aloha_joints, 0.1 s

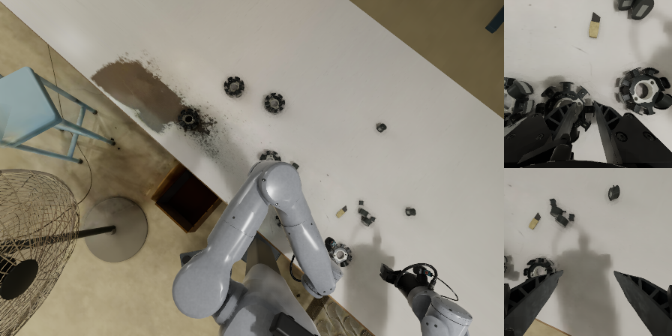R joints -32 11 21 -131 117 59 -30, 300 -310 128, 25 7 -97, 29 -96 0, 78. L joints 2 -87 24 -120 -159 -29 75, 217 -75 36, 26 -3 -96, -6 -100 1, 27. Camera 220 214 1015, 10 7 -99, 57 -82 0
[0.032, -1.515, 0.422, -2.092, -2.780, -0.510, 1.306, 0.34, -0.558, 0.192, 0.364, -2.293, 2.038, 1.036, -0.517, 0.99]

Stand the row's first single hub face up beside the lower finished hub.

[0.060, -1.527, 0.457, -2.068, -2.760, -0.517, 1.283, 0.00, -0.558, 0.192, 0.364, -2.293, 2.038, 1.036, -0.517, 0.99]
